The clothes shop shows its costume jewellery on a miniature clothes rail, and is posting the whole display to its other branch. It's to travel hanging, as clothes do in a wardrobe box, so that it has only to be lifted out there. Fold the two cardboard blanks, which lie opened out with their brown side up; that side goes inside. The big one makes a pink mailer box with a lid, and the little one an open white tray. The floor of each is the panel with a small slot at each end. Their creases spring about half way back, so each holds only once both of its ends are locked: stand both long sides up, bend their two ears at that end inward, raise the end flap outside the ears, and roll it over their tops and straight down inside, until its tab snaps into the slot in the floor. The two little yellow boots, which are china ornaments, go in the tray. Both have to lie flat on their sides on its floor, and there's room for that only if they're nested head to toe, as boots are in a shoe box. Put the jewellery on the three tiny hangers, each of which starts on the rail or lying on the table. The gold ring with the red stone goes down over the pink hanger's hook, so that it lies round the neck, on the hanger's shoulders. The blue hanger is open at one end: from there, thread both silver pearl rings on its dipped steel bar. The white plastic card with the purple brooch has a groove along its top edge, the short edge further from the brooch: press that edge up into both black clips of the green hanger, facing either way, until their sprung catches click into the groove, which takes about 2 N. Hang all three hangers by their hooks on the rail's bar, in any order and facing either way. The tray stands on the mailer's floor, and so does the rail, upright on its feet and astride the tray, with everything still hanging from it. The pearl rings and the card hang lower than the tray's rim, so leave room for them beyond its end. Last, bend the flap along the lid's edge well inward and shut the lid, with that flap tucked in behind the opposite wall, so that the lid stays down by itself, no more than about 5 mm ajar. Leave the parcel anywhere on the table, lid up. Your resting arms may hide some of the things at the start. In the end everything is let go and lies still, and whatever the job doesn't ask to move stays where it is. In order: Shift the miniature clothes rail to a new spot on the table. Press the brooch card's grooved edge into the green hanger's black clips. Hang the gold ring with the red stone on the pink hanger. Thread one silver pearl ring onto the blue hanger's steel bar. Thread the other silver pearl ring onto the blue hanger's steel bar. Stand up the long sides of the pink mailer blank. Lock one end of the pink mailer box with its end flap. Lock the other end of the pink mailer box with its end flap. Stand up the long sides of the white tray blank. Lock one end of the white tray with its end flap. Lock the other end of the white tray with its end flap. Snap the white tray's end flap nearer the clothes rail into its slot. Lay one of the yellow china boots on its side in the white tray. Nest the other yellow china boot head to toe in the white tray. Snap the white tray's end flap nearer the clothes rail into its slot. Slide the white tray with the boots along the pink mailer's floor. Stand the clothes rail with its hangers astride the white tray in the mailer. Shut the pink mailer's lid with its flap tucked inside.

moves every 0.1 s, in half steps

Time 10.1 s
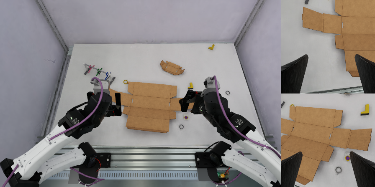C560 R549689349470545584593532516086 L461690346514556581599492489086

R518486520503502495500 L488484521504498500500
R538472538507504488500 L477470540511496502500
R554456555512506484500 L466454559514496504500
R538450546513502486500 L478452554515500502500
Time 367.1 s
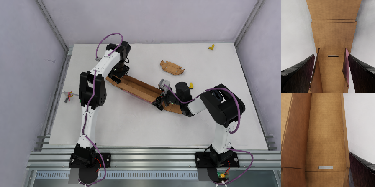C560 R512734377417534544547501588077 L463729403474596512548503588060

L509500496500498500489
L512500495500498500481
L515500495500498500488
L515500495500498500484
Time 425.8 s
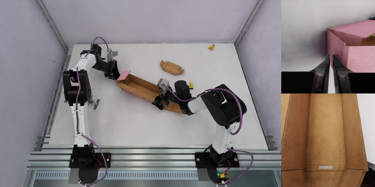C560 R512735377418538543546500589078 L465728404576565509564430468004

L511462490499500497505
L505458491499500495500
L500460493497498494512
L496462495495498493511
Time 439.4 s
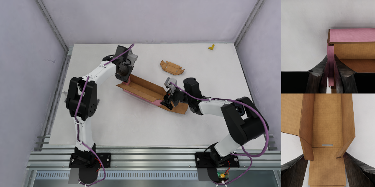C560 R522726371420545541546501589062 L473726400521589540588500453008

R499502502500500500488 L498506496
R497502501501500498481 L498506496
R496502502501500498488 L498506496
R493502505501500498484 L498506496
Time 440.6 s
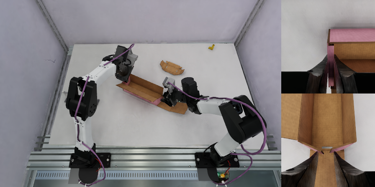C560 R521727372421546541546500589027 L473726401521589540588501453008

R513486498 L499506495
R527482490 L499504495
R538478478 L500504496
R546470473 L500504496
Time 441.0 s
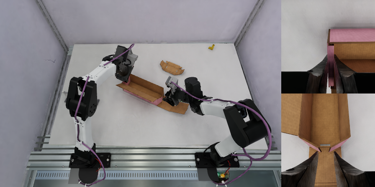C560 R523724371421544543547499588027 L473726401521589540588501453008

R544466468 L500506496
R541462466494496499493 L500504496
R539462460492494498493 L500504496
R527484465490494497495 L500504496
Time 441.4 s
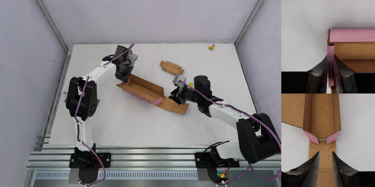C560 R531713369421541546548496587021 L473726401521589540588501453008

R513504473487494495500 L500504496
R502518480486494496500 L500504496
R498518487488496497500 L500504496
R498512492492496498500 L500504496
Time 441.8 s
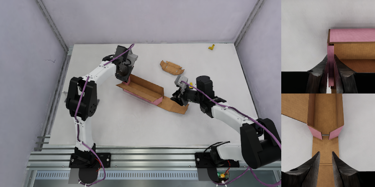C560 R532714366421543543547498588021 L473726401521589540588501453008

R498510496494496499500 L500504496
R498508496494498499500 L500504496
R497504501 L500504496
L500504496
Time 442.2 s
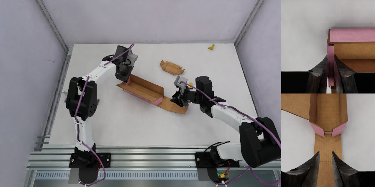C560 R532716365421545541546501589021 L473726401521589540588501453008

R497494505 L500504496
R497494505 L500504496
R499496502 L500504496
L500504496
L500504496
R516500496486520504500 L500504496
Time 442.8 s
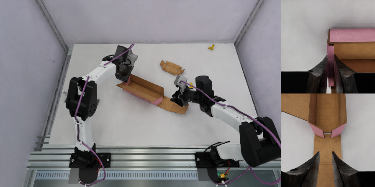C560 R532715365421545541546501589021 L473726401521589540588501453008

R534504490470540508500 L500504496
R549506484457560510493 L500504496
R563512479447572511493 L500506496
R571526474440580511491 L500504496
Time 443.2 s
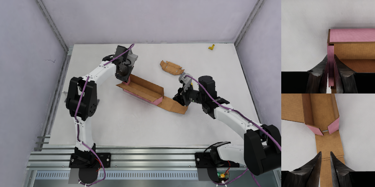C560 R536712365427547551563515576014 L473726401521589540588501453008

R574540469434582510500 L500504496
R576546466433586512500 L499504495
R576546461436586511500 L500504496
R578542462442590512500 L500504496
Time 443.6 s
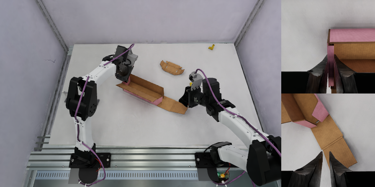C560 R543713362441556559581535548011 L473726401521589540588501453008

R579542460447592515500 L500504496
R577544459450594515500 L500504496
R577544459451596516500 L500504496
R577542459454598515500 L500504496
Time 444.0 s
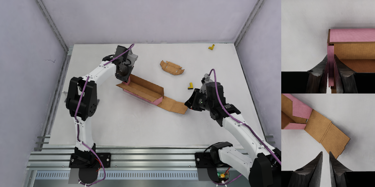C560 R551714358459564565587548507011 L473726401521589540588501453008

R579542460454598515500 L500504496
R566540467464576509500 L500504496
R549538475475552504500 L500504496
R535532483485532498500 L500504496
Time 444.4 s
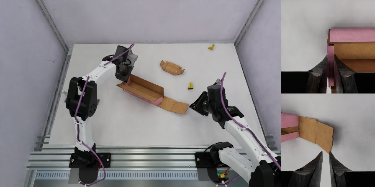C560 R558717354477573565578553468011 L473726401521589540588501453008

R526526487491520495500 L500504496
R524524491494514494500 L500504496
R522524490495512493500 L500504496
R518520492495510493500 L500504496
